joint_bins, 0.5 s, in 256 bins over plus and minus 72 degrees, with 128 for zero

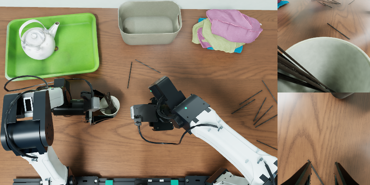R joints 39 83 59 -46 -11 -55, 228 -27 127, 14 36 -92, 98 7 17, 24. L joints 6 114 48 -37 76 103, 274 118 63, 6 -97 -23, -100 -6 0, 66. Camera 44 39 904, 33 -3 -94, -1 -100 3

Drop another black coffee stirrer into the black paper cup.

126 140 143 101 140 97 71 128 128 128 128 128 128 183
